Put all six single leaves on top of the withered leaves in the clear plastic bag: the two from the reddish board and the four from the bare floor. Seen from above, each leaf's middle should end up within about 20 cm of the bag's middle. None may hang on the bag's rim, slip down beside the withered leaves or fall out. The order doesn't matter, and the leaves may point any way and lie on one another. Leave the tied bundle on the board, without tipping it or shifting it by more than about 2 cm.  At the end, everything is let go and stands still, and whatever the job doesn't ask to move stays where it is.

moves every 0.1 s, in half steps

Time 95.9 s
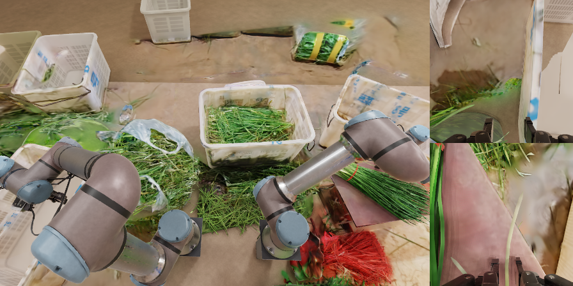C556 R718776390500600500535500594020 L331723327500600500402500521039

R502508500
R502508500
R500508500
R500508500
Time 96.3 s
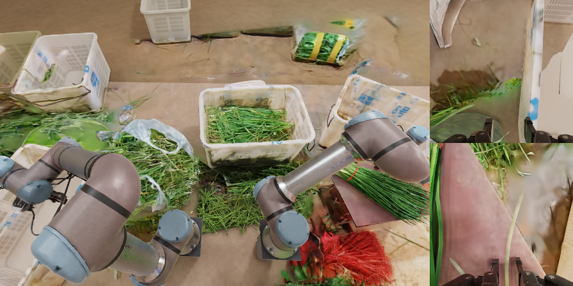C556 R718777390500600500535500594020 L331723327500600500402500521039

R500508500
R500508500
R500508500
R500508500
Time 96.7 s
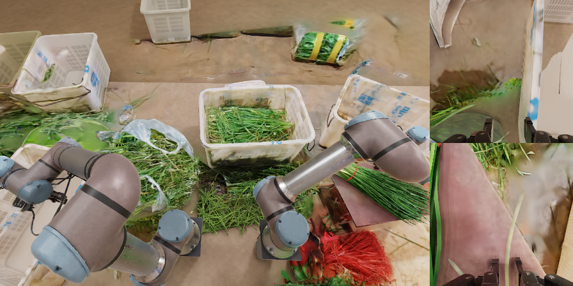C556 R718778390500600500535500594020 L331723327500600500402500521039

R500506500
R500506500
R500504500
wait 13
R500498500
R500492500
R500492500
R500492500
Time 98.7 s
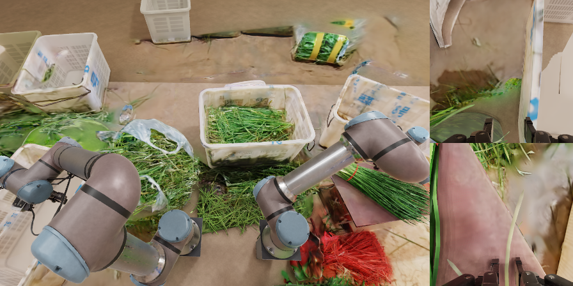C556 R718778390500600500535500594020 L331723327500600500402500521039

R500494500
R502494500
R502494500
R502496500
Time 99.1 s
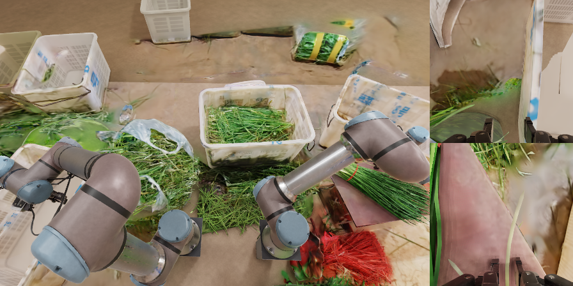C556 R718778390500600500535500594020 L331723327500600500402500521039

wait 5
R500504500
R500504500
R500504500
R500506500
R498506500
R498504500
